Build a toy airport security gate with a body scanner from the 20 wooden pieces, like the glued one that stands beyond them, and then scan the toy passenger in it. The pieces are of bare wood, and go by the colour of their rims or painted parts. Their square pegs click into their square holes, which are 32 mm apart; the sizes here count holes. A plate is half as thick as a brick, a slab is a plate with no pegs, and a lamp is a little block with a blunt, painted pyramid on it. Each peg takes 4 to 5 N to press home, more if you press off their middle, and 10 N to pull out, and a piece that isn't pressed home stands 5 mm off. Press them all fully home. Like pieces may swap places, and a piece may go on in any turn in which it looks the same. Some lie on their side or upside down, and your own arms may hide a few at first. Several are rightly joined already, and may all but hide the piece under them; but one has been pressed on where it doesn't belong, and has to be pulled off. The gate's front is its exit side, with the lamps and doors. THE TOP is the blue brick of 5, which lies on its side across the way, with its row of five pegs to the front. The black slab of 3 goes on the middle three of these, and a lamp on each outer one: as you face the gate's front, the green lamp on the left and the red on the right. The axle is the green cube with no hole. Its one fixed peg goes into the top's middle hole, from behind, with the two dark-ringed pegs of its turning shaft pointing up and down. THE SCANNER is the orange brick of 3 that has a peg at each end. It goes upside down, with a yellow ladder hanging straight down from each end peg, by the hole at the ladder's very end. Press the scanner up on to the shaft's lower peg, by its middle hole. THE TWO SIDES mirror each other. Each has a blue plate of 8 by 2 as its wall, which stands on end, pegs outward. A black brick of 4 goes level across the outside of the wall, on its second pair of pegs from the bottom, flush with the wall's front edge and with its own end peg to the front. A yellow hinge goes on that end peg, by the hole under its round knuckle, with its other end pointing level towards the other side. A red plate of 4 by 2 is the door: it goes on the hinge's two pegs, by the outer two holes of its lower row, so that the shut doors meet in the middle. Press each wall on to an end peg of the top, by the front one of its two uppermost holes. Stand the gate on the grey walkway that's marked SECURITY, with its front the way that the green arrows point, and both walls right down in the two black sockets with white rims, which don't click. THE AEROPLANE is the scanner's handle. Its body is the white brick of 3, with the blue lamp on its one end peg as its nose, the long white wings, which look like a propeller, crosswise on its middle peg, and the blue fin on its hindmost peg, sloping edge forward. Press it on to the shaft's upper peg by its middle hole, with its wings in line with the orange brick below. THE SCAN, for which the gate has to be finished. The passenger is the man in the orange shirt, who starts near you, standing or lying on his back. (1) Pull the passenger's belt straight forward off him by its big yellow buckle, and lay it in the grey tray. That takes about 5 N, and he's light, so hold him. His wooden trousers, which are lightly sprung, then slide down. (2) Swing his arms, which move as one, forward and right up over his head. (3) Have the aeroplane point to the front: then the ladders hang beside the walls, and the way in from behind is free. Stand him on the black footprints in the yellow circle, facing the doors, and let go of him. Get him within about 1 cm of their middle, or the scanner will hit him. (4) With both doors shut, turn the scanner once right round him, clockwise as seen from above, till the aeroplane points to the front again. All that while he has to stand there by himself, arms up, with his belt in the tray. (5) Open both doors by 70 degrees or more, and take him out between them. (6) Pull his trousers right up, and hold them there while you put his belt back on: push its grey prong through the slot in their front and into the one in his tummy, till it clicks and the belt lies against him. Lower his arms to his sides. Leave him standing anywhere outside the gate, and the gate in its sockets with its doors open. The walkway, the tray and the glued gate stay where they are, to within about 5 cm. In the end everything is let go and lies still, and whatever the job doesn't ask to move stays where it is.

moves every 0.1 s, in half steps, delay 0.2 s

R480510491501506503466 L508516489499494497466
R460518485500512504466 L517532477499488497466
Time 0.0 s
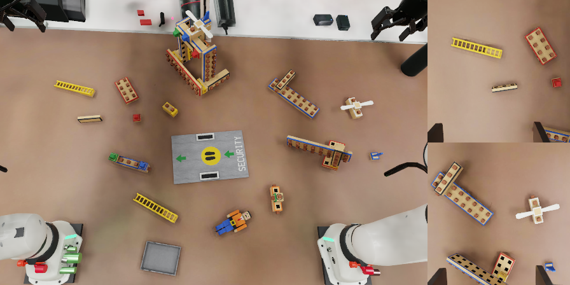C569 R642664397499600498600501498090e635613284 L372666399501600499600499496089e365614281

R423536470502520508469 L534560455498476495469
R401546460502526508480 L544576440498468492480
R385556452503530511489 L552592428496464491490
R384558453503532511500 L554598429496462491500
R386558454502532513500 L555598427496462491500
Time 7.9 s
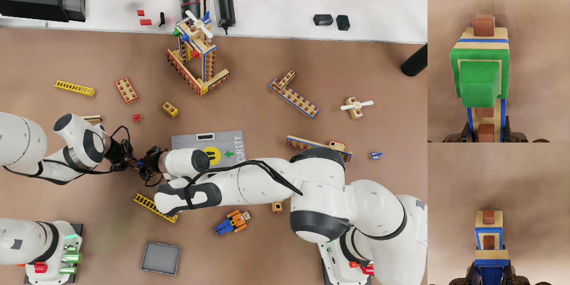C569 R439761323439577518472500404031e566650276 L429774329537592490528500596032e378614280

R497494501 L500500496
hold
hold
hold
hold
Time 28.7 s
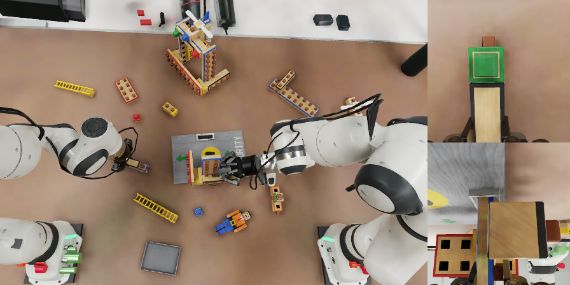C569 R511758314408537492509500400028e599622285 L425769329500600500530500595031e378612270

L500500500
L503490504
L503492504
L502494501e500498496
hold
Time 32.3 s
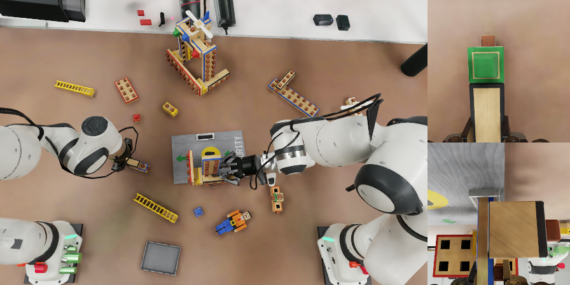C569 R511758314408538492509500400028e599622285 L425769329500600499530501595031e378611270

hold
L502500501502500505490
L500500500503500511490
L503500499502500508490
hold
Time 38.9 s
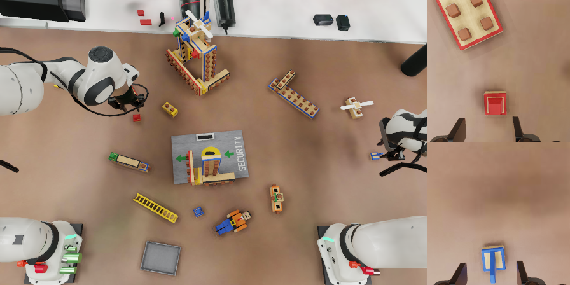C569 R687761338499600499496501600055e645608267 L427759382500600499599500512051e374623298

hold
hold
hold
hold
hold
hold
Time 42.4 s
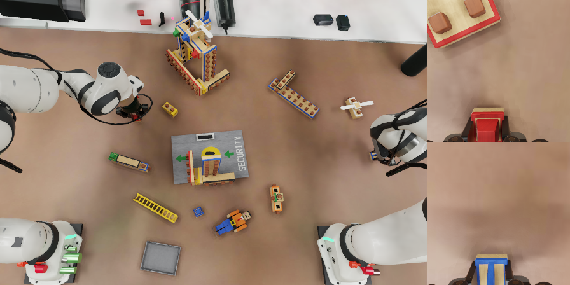C569 R690776339500600500493500600031e642614286 L428776382501600500599500514031e376629305

R485438553499548502490 L518434421497458501490
R479446584497564501490 L527442387500446500490
R479456593497574501490 L527448383500438500490
R479468602498582499490 L525464377500434500490
R475474609498588499490 L529470375500434500490
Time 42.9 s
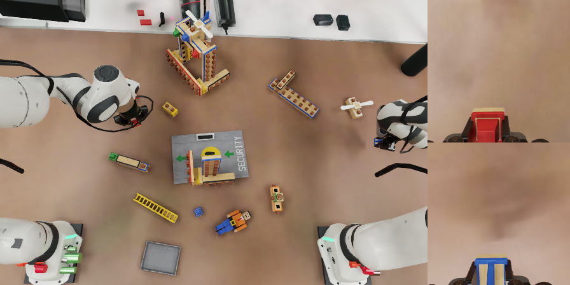C569 R686761355499600501538499592031e639613283 L432761363500600499586501551031e377618288

R477484615497588501490 L530484373502434501490
R475494614497586501490 L529492375502434501490
R480510596497574501490 L526506393501444498490
R481520581498562499490 L521514411501452498490
R491528545500534500490 L511526454500472500490
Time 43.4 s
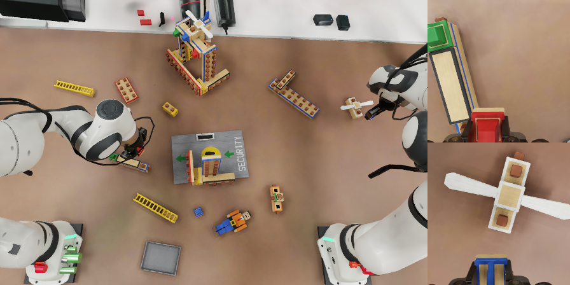C569 R680758383500600501593500536031e631621297 L439757331500600500541500591031e379611268

R497530519500510500490 L506532481500492500490
R497520501 L503522504
R501504503 L500510504
R498498504
hold
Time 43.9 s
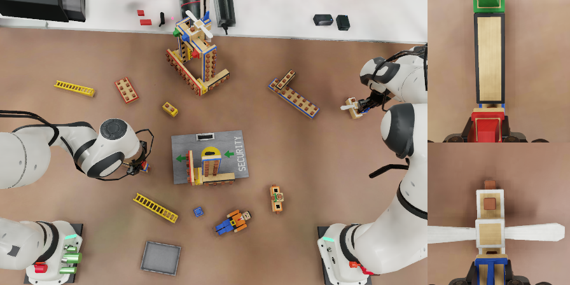C569 R679763389500600501598500521031e628627305 L440763324501600500529500596031e380611266

hold
hold
L501504498
L501510498
L501516498
L502516501
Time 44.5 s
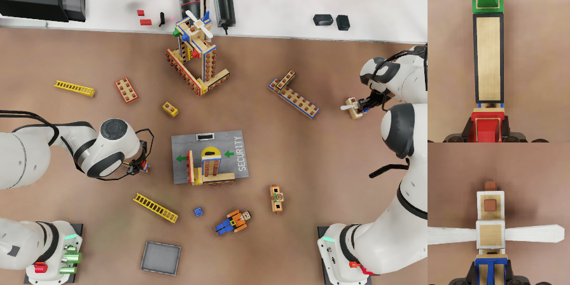C569 R679763389500600501598500521031e628627305 L440763324500600500529500596031e380611267

L501514503
L499514502
L499516502
L499516502
L498516499
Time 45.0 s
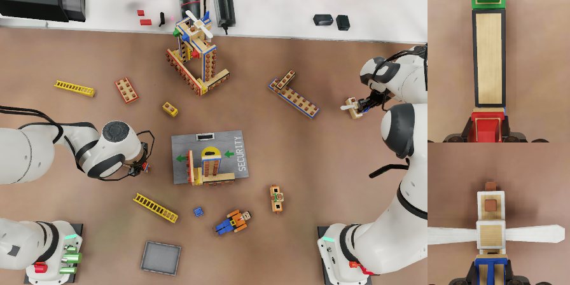C569 R679763389500600501598500521031e628627305 L441766324500600500529500596031e381612271

L498516499
L498516499
L496518498
L497514496
L500500500
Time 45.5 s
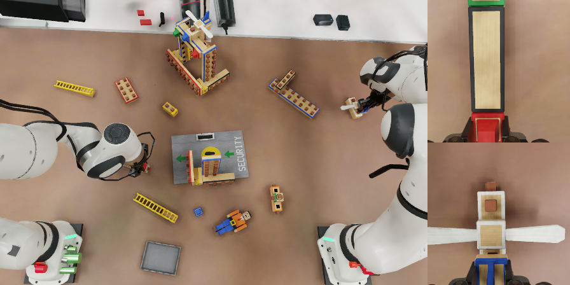C569 R679763389500600501598500521031e628627305 L440769324500600500529500596031e382613273

L500500500
hold
hold
hold
R497506501
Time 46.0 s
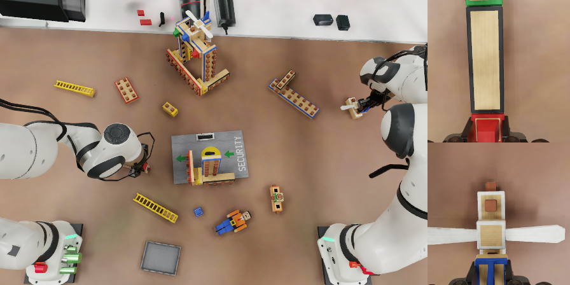C569 R679763389500600501598500521031e628628305 L440769324500600500529500596031e382613274

R496510503499500502490
R496514503
R501514503
R503514499
R502514501
R500514500
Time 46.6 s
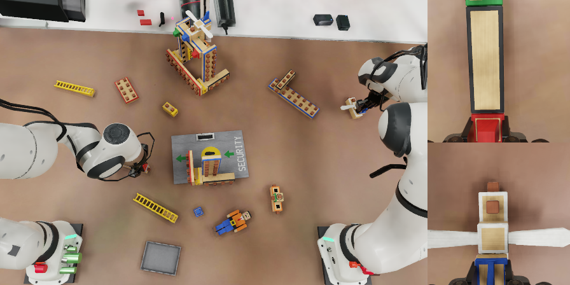C569 R678766389499600500598501521031e628629307 L440769324500600500529500596031e382613274

R498516499
R500516500
R498518499
R499518497
R499520497498500499490
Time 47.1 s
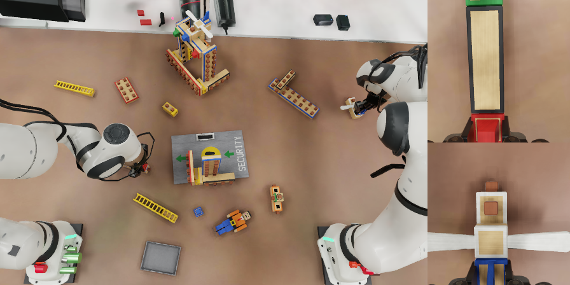C569 R678769389499600500598501521031e628630308 L440769324500600500529500596031e382613274

R500500500500500500490
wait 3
R500500500500500500520 L500500500500500500520
R500500500500500500520 L500500500500500500520
R500500500500500500520 L500500500500500500520
R500500500500500500513 L502500501500500500513
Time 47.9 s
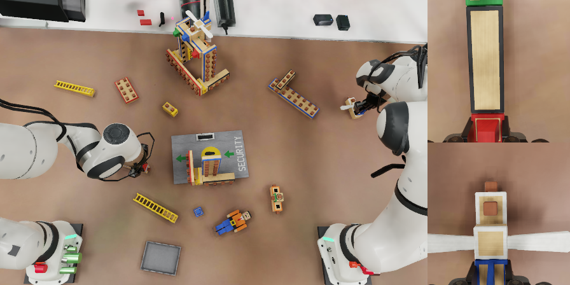C569 R678769389499600500598501521038e628630308 L440769323500600500529500596038e382613274

hold
hold
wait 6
R500476500 L500476500
R500452500 L500452500
R480424507499484502504 L490438531504508505536
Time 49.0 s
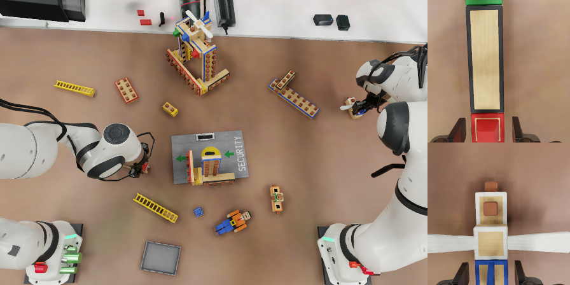C569 R678768389499600500598501521051e628629307 L441768324500600499529500596051e381613272

R458418514496470503500 L480446562508516507536
R418430533493442508500 L469480608511526508533
R394442545492420511500 L462502634512534511524
R379458555491412516500 L464514642513534514514
R381466556493410517500 L468510644513534514505
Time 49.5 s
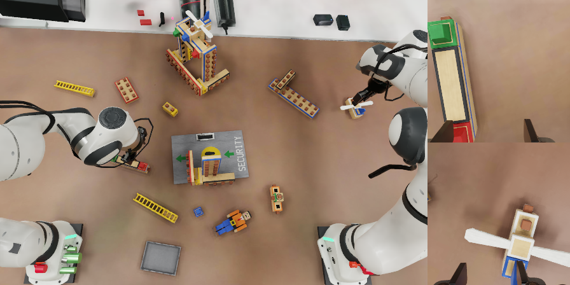C569 R662749395494600495580508559055e628624302 L435758343495599508546495588082e379612271

R383480557496410520500 L466504639513534514500
R380488558498410524500 L464504638512534516500
R376502558500410525500 L465506640511534517500
R374510561501410528500 L467508641511532517500
R375524560503412529500 L471506625509528516500
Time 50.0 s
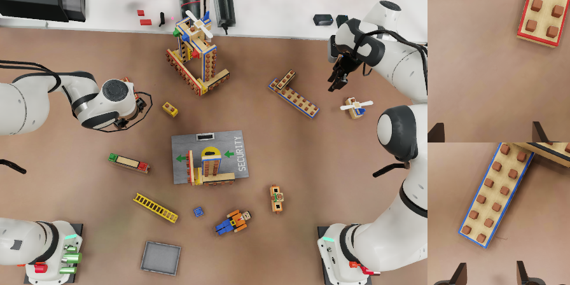C569 R629743409485597483504518598055e626633309 L426760380486596523573495568087e378620292

R377530559503414531500 L473506608508526515500
R395536552506426531500 L485502574505518512500
R409540546506438526500 L490500552505512507500
R438532530504456518500 L496500520503506504500
R457524520501472512500 L497498505
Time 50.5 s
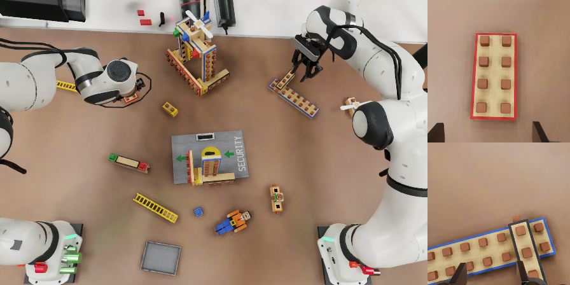C569 R599751422476593473433504574055e624651322 L420761405480593532585500552087e378628304

R481508510501486507500
R495502504
hold
R495502497
R495506497
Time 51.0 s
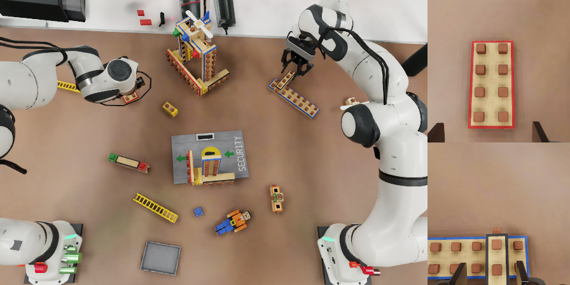C569 R594754425474592471425500566055e624662327 L420761406480592533586500552087e378628305

R497504501
hold
hold
hold
hold
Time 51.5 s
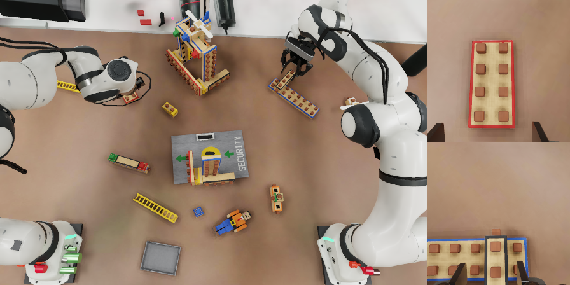C569 R594754425474592471424500565055e624662327 L420761405480592533586500552087e378629305

hold
R496514495 L497516505
R490530493 L494530511
R485546490 L493548517
R483548489 L491552520
R486544488 L491548520
R488540489 L494542519
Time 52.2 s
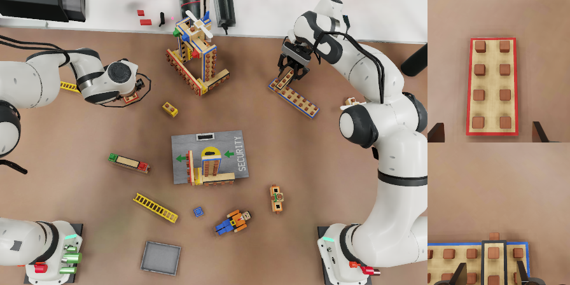C569 R591762422475592470424500565055e623663327 L418769407480593532586500552087e379632309

R490534490 L495534518
R491528491 L497530514
R496514495 L497516510
L500504504
R499498502501500498460 L501498503502500501460
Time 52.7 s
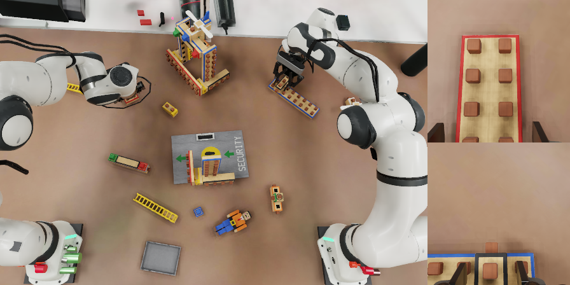C569 R589770420475592470424500565055e622663327 L416777410480593532586500552087e379638314

R498498499501500498460 L502498501502500501460
R498498499501500498460 L500502500502500501460
R501500498500502500460 L499500502500500500460
R502500501500502500468 L499500502500500500460
R500500500500500500468 L499500502500500500460
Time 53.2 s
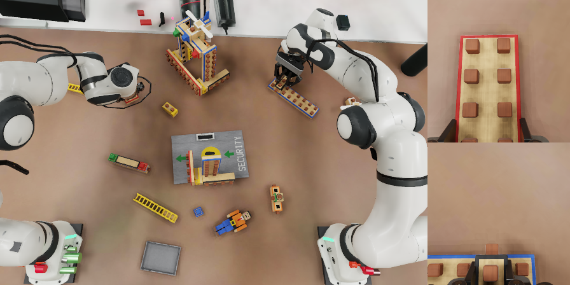C569 R589770420475592471424500565032e621663326 L417777411480592533586500551063e380638314

R498500499500500500468 L502500501500500500460
hold
hold
hold
hold
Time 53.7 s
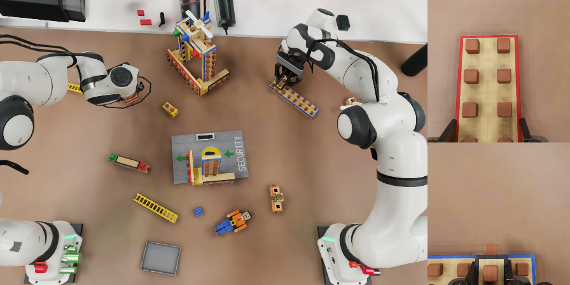C569 R589770420475592471425500566032e621662326 L416777411480592533586500551063e380637313

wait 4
L501478498
L504456497
L534432475500492500490
L563428450498484499490
L596440427497478501490
L603448426499474502490
L604468429499474502490
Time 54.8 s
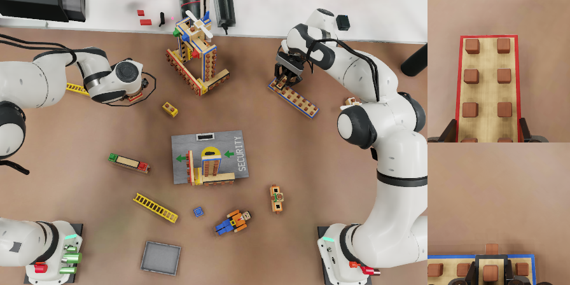C569 R589770420475592471425500566032e621662326 L426764405479593531581499558063e382632308

L604482429499474502490
L592502438499476502490
L580514448500478500490
L544528474500488500490
L514534491
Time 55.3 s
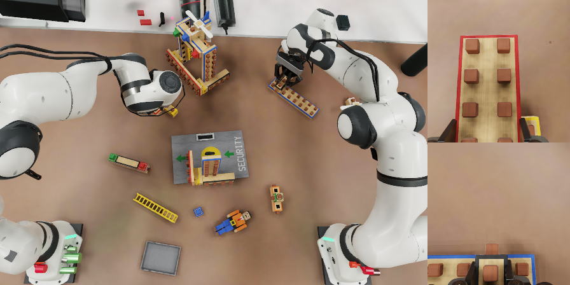C569 R589770420475592471425500566032e621662326 L455759385471592525565500576063e394632302

L496522503
L500506504
L502494501
L500496500
hold
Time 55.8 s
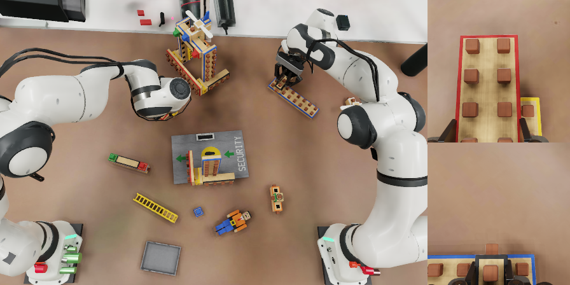C569 R589770420475592471425500566032e621662326 L457764384470593524564501577063e397635304

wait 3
L511500513
L521502525
L526508528498500499490
L520514522
L510508510
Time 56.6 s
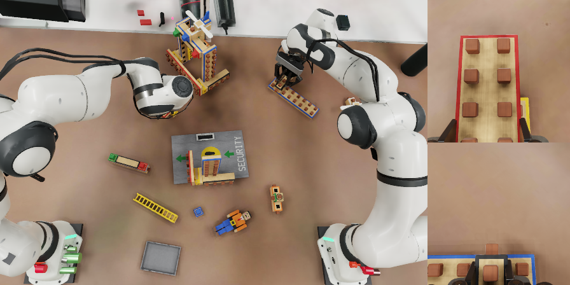C569 R589770420475592471425500566032e621662326 L460764387471592524564500577063e398637305

L503502504
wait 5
L500504500
L500510500
L500516500
L502520501
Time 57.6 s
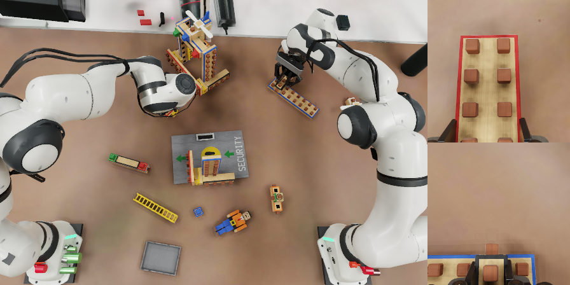C569 R589770420475592471425500566032e621662326 L461766389471593523564501577063e400640307

L502518501
L501522498
L500518500
L497522496
L497526496498500499490
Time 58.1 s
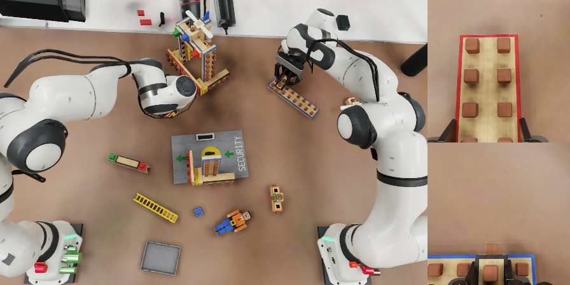C569 R589770420475592471425500566032e621662326 L461768389471593524564500577063e401641308

L498528495
L498524495
L500522496
L500500500500500500490
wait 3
R499478497 L501480498
R497454496 L503460499
R467428469500514509490 L536434488490486481490
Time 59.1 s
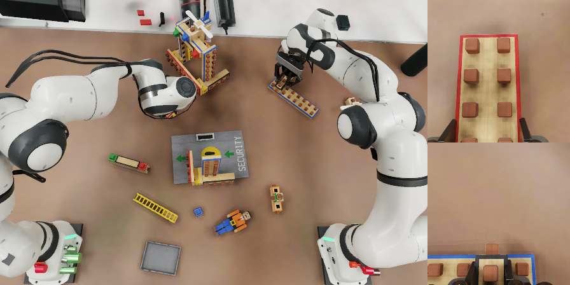C569 R589769420475592471425500566032e622658324 L461769389471593524564500577063e400641308

R437424441502528517490 L568426475481472463490
R418426417503534520490 L589424473477466449490
R418426412502536522490 L596426470479464446490
R413426417498536524490 L604426463483464443490
R417428419498536524490 L600424466486462442490
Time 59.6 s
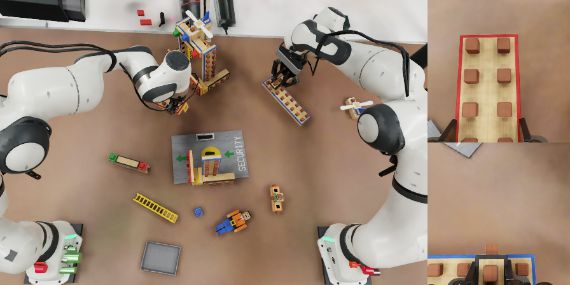C569 R572749407456587479442490581032e622637312 L479750384500600507542494591063e394635305

R416426416496534525490 L600422466494462440490
R415424418495534527490 L598424466498462440490
R428432427494528524490 L599424465503462440490
R438444439494524519490 L598424466506462442490
R453464461496514512490 L588442477508470452490
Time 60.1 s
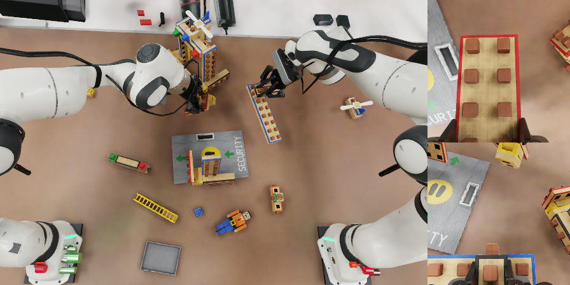C569 R550729387432573492472485595032e624618293 L506729375550586510501487599063e388629301

R462480477500506504490 L578460483509476462490
R482494495 L558486502503488481490
R496498500 L542506511503496495490
L517506514
L507498508
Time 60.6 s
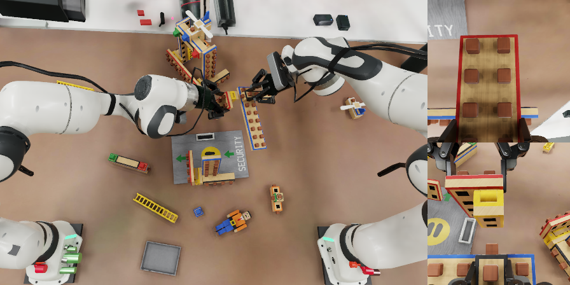C569 R542723381428569496479485597032e623614285 L524721372568569525481485597063e392629300

hold
hold
hold
hold
hold
hold
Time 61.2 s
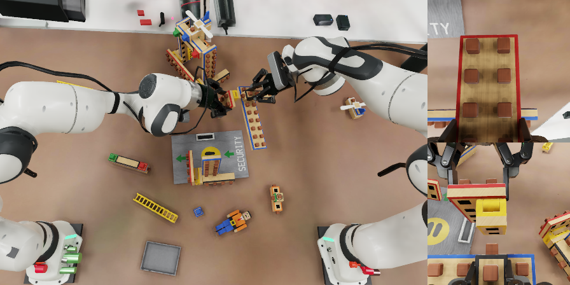C569 R542723381428569496479485597032e623614285 L525721373568569525480484597063e394630301

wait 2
L504502500
L510504503497502501490
L514506503
L517508507
L516508504
L516508504
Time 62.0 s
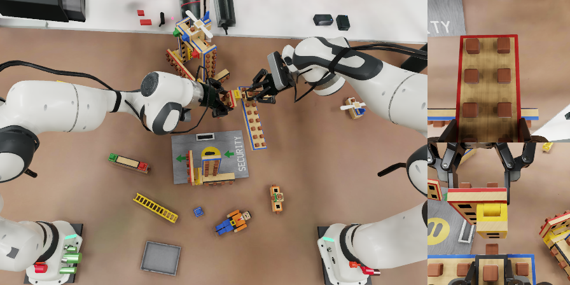C569 R542723381428570496479485597032e623614285 L527722374568570524481485597063e395632302

L513506505
R498500499 L511506506
R493498496 L512506502
R489494494 L514504503
R491496495499500502490 L512504502
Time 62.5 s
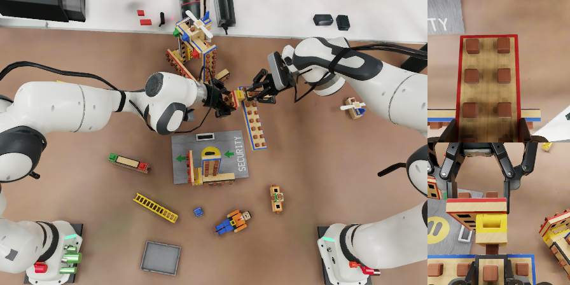C569 R542723381428570496479485597032e623614285 L529723374568570524481485597063e397633302

R488494493 L513504500
R487494495 L513504500
R483492493498498504490 L515504501
R483492493 L513504500
R500500500500500500490 L500500500
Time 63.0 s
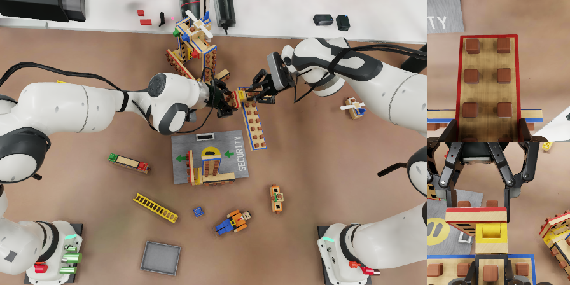C569 R542723381429570496480485597032e623614284 L530724374567570524481485597063e398634302

R500500500 L500500500
hold
hold
hold
L502502501500500500520
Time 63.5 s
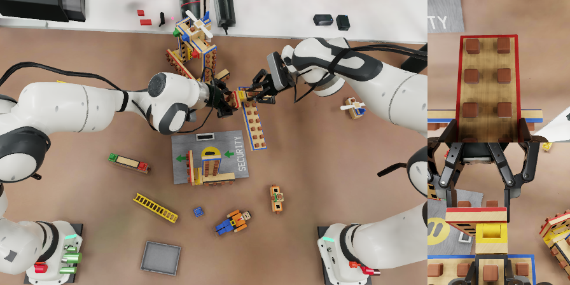C569 R542723381429570496480485597032e623614284 L530724374568570524481485597063e398634302

L502500501500500500520
L502500501500500500520
L500502500500500500512
hold
hold
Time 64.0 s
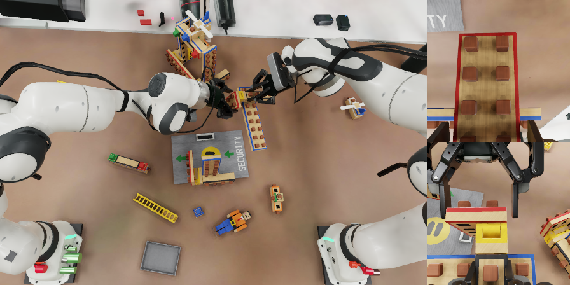C569 R542723381429570496480485597032e623614284 L531724374568570524481485597083e398634302

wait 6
L485486494
L472470489
L460442476509506509468
L460430469515512519468
L484408455529524539472
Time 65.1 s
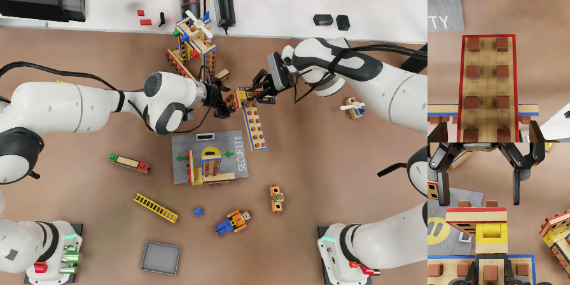C569 R542723381429570496480485597032e623614284 L526718373567570525483482597079e396629297

L501400453542536552482
R502504501487506502490 L512392452543540560492
R504510502474512502490 L509400457539540562500
R505520507451520503490 L505418471533536557500
R508526511435528503490 L510430473526532548500
